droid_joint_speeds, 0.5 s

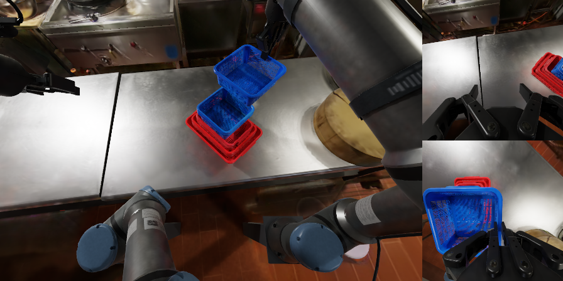R joints -66 -99 -70 -101 92 -20, 554 -195 403, -2 1 -100, 69 -73 -2, 11. L joints -44 -54 -110 -84 71 41, 376 379 437, 48 3 -88, 0 -100 -3, 88. Camera 70 -20 768, 43 1 -90, 0 -100 -1

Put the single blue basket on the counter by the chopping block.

[-0.57, -0.54, -0.09, 0.62, 0.04, 0.09, 1.00, 0.00, 0.00, 0.00, 0.00, 0.00, 0.00, 0.00]
